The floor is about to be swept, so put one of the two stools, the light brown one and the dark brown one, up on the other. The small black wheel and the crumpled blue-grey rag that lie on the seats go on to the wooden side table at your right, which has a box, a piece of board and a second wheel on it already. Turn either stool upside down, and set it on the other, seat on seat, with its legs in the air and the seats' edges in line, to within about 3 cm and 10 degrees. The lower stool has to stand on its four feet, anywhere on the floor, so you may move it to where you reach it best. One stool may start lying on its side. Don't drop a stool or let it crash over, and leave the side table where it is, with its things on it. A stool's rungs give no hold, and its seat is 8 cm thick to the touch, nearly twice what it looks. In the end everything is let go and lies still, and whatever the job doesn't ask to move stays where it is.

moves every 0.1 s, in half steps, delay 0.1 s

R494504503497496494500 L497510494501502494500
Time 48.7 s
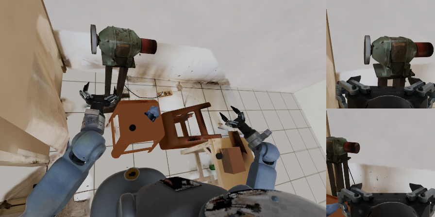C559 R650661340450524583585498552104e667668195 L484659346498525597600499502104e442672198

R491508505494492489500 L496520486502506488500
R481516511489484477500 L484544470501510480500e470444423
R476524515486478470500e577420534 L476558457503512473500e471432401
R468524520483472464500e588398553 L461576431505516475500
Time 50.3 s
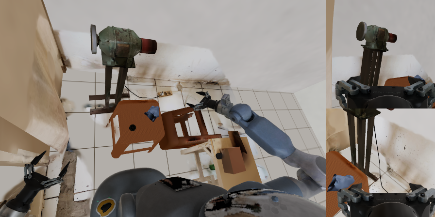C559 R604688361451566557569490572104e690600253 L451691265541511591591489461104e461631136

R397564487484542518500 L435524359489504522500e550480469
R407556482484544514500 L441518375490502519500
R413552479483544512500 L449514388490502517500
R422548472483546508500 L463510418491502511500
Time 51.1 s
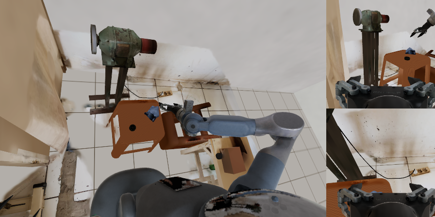C559 R574708353488575565599510506104e658600295 L438696232542526587590500457104e470624130

R455524462479548497500
R459518461481548496500
R462516459481548496500
R469512462484544498500e427536528
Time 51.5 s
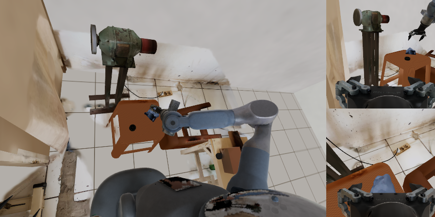C559 R567712344512585552595505469104e639606307 L437695232542526587590500457104e470624130

R473506465486540498500e440534520
R482506472488530500500
R484504484494518499500
R497504492496510499500
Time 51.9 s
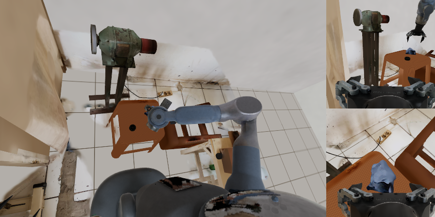C559 R563713338524588541586500449104e629610311 L437695232542526587590500457104e471624130

R498502498
hold
hold
hold
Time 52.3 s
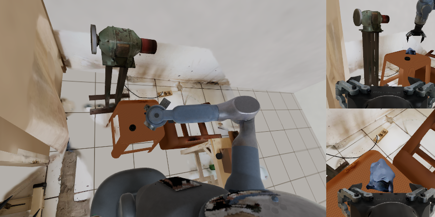C559 R562713338524588540585500448104e627612311 L437695232542526587590500457104e471624130

hold
R501520508500504500500
R500536518500508500500
R502562530500512500500
R505580540502514500500
R517586538502508498500
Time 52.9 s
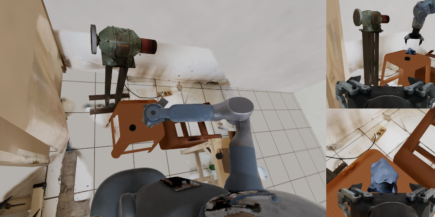C559 R562724343527588538581501442104e625618311 L437695232542526587590500457104e471624130

R525580535
R521558525e507542493
R516540516e507532493
R505518507500502502495
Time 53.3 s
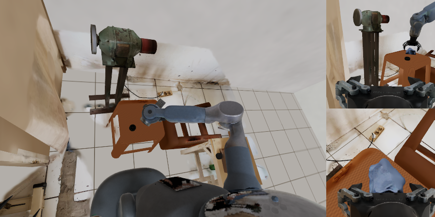C559 R566737348528588538581500441104e624626310 L437695232542526587590500457104e471624130

R501504504500502502495
R499498504500500500495
R500500502500500500495
R500500500500500500495
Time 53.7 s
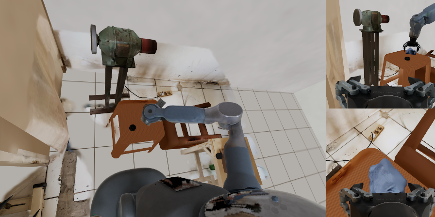C559 R566737349528588538580500441098e625628310 L437695232542526587590500457104e471624130

R498500500500500500495
R498500500500500500495
R500500500500500500495
R500500500500500500495
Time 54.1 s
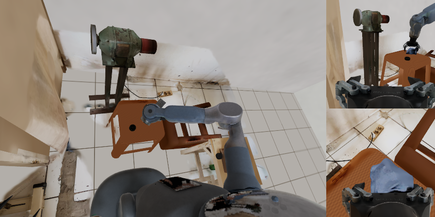C559 R566737349528588538580500441092e625628310 L437695232542526587590500457104e471624130

R500500500500500500495
R500500500500500500495
R500500500500500500495
R498500500500500500507
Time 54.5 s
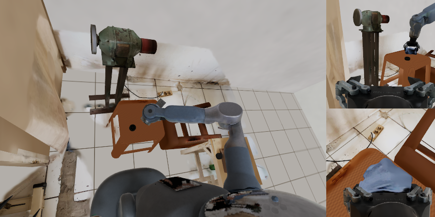C559 R566737349528588538580500440089e625627310 L437695232542526587590500457104e471624130

R498484500
R498468500
R498440502
R499424504
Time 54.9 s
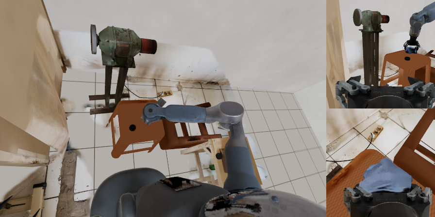C559 R567732348528588537580499440089e625624310 L437695232542526587590500457104e471624130

R497432504
R496448503
R500474500
R498490502
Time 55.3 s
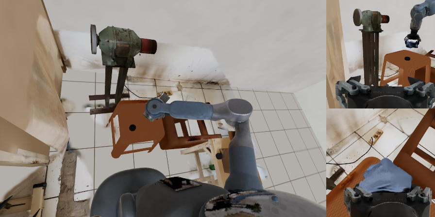C559 R566722349528588538580500440089e628618310 L437695232542526587590500457104e471624130

hold
hold
R518496502500498502500
R539494503503498506500
R573488507505498509500
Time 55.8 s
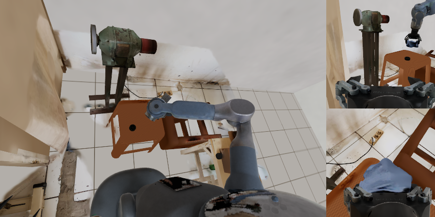C559 R570721349526589538580502441089e635617308 L437695232542526587590500457104e471624130

R597484503506498511500
R623478496503504510500
R630474489503510508500
R631472483505514507500
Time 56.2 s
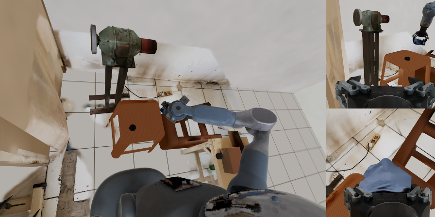C559 R594717349521589540578509438089e658614296 L437695232542526587590500457104e471624130

R632472477503516506500e611490405
R632470473503520504500
R630468475503522506500
R629468471503524506500
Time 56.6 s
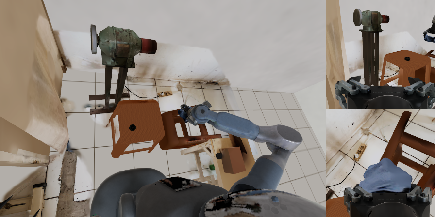C559 R622712344524589538568513427089e679611276 L437695232542526587590500457104e471624130

R629466471505526505500
R627464467505526505500
R629464465506526503500
R627462465508528503500
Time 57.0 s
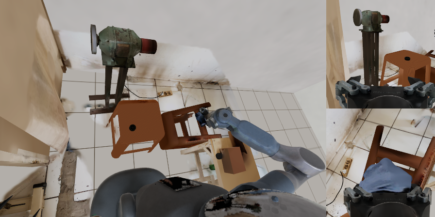C559 R650705338528589536552518416089e691611251 L437695232542526587590500457104e471624130

R626462463508528503500
R626460461508526503500
R628460459510526501500
R627458455510526499500
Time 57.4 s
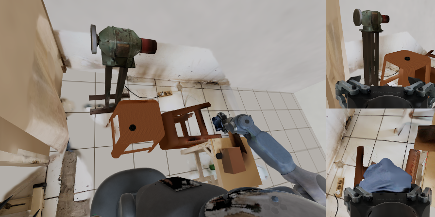C559 R676698329533588535534523409089e695612227 L437695232542526587590500457104e471624130

R627460451510526499500
R626460447512526498500
R626460443512524496500
R623462438509522495500
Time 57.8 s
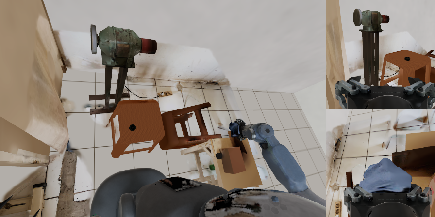C559 R702690318541585534518529406089e693615205 L437695232542526587590500457104e471624130

R620468430507522493500
R612482417501520494500
R605494408497516494500
R593512395489512493500
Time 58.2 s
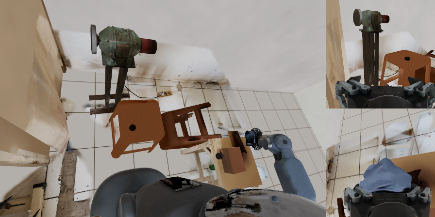C559 R724686302548582530507530405089e687616189 L437695232542526587590500457104e471624130

R582528384483510494500
R561544379480504499500
R546556373474502501500
R524560378472498504500
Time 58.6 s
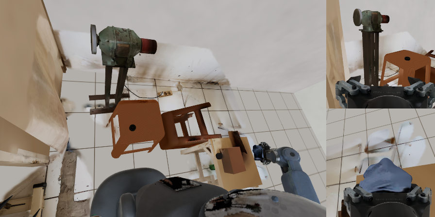C559 R737695277550585516504516401089e682613179 L437695232542526587590500457104e471624130

R511560386474496505500
R504560411478498505500
R502560439484498504500
R500568472492498501500
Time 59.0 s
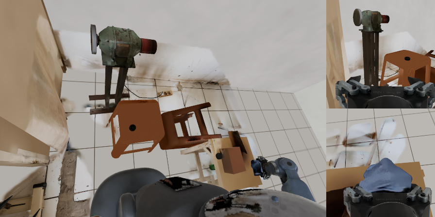C559 R738707259547588505506502400089e679610174 L437695232542526587590500457104e471624130

R502576486e510522513
R499562496e508524511
R500542500
R502518502500500500515
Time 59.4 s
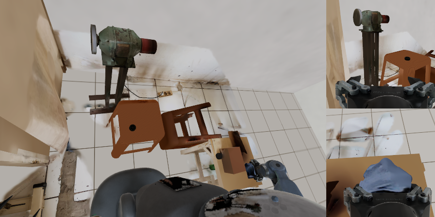C559 R738719257547588503506500400089e680612176 L437695232542526587590500457104e471624130

R502506500500500500515
R502500502500498500511
hold
hold
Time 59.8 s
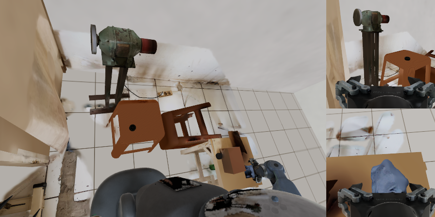C559 R738720257546589503507500400103e681613177 L437695232542526587590500457104e471624130

hold
hold
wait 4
R498480500
R496462501
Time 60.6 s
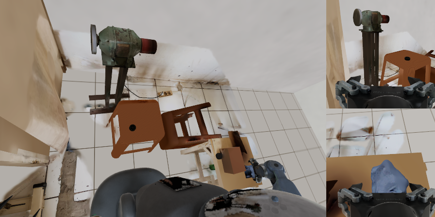C559 R739718257547588503507500400103e680612176 L437695232542526587590500457104e471624130

R490434501
R486414502
R482422516504496499500
R475440525506492499500
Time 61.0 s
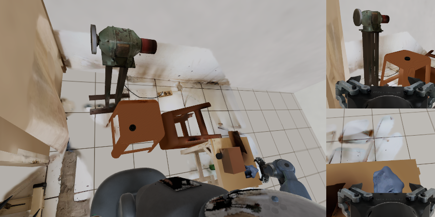C559 R737703259547588504508501400103e678610173 L437695232542526587590500457104e471624130

R454460548508486503500
R441472570512482502500
R423476589514474502495
R411472602517470504495
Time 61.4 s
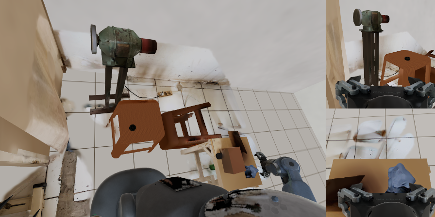C559 R726697271545588517520509402102e677611172 L437695232542526587590500457104e471624130

R401472606517468504495
R398474602517468504500
R391480595517466504495
R387484591515464506495
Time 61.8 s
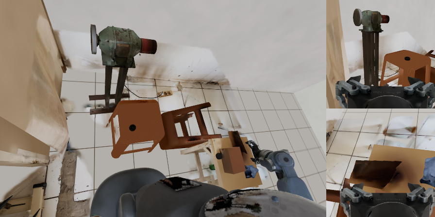C559 R707691292537585537541521411097e680613175 L437695232542526587590500457104e471624130

R379498580511462507495
R377504575509462507495
R371516563503462510495
R370524557501460508495
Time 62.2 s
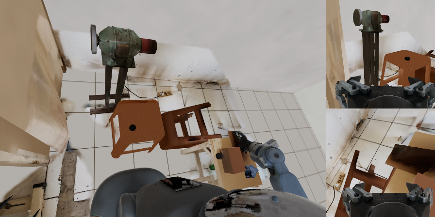C559 R682691308520584550562529427090e684614182 L437695232542526587590500457104e471624130

R369532547501460508495
R366536538499458508495
R367536530497458506495
R366536526497456506495
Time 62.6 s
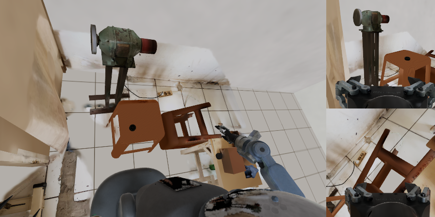C559 R656698317500585553579532448084e690614196 L437695232542526587590500457104e471624130

R363536516497454504495
R364536510496454503495
R361536502496452503495
R363534498498452500495
